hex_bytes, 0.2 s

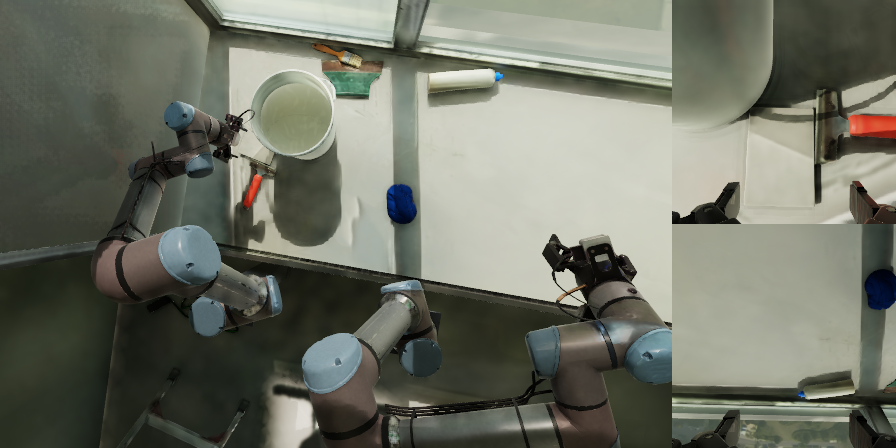R 431 840 -72, 8 87 48, -99 0 15, 88. L -428 1281 212, 21 98 -8, -36 0 -93, 88. Camera 1387, -8 100 -5, 100 8 0

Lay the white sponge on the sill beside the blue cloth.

8008008008008008000007A37E3910857817825000
